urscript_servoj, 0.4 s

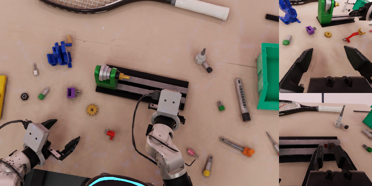R joints -23 0 23 -10 25 45 -46, 350 -49 40, 88 -5 -46, -3 -100 5, 23. L joints 31 31 23 -29 -32 26 -40, 192 204 42, 77 -45 -44, -41 -89 19, 82. Camera 81 -19 936, 27 6 -96, 22 -98 0
servoj([-0.3962, 0.0028, 0.3955, -0.1775, 0.4352, 0.7913, -0.7944]) # right
rq_move(182) # right
servoj([0.5434, 0.5396, 0.4041, -0.5120, -0.5581, 0.4463, -0.6964]) # left
rq_move(0) # left

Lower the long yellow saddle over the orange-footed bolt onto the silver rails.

servoj([-0.2102, -0.1848, 0.5000, -0.4361, 0.4259, 0.6871, -0.6719]) # right
rq_move(181) # right
servoj([0.5578, 0.3982, 0.4748, -0.6450, -0.6121, 0.6006, -0.3982]) # left
